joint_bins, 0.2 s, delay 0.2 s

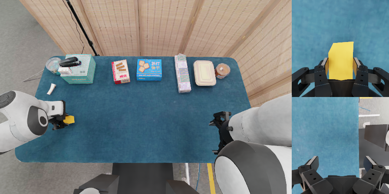R joints 1 -40 0 -153 0 112 45, 331 -245 303, -2 0 -100, -100 -1 2, 85. L joints 27 9 1 -148 -3 158 58, 392 459 59, 1 -2 -100, -95 -31 -1, 45. Camera 276 -4 770, 38 2 -92, 8 -100 1

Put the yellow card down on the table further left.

128 128 128 128 128 128 128 255 128 130 128 128 128 130 128 16
